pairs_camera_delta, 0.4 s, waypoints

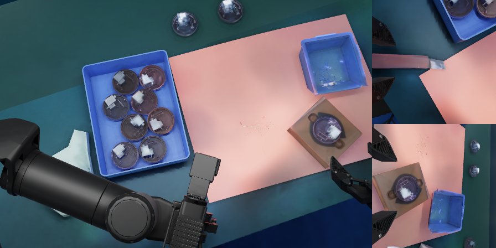R 349 60 943, -26 -50 83, 94 -34 9, 80. L 11 197 955, 4 13 99, 96 26 -7, 53. Camera 1046, 0 -26 -97

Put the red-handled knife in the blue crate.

R: position x=-1 y=+0 z=+0 rotation rx=+0.1 ry=+0.0 rz=+0.0 grip=+1 | L: position x=+3 y=+3 z=+49 rotation rx=+0.1 ry=+0.0 rz=+0.5 grip=+1
